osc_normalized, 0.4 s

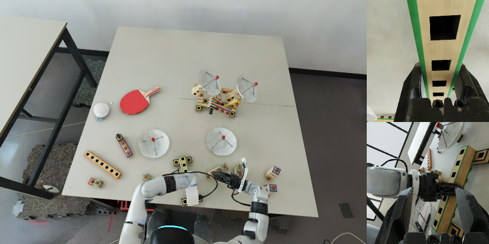R 305 -147 140, 34 94 -10, 41 -24 -88, 50. L 301 -27 31, 24 9 -97, -28 96 2, 31. Camera 65 -12 1050, 47 2 -88, 6 -100 1

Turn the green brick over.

[0.000, 0.000, 0.000, 0.000, 0.000, 0.000, -0.22, 0.004, -0.005, 0.000, 0.000, 0.000, 0.000, 1.00]
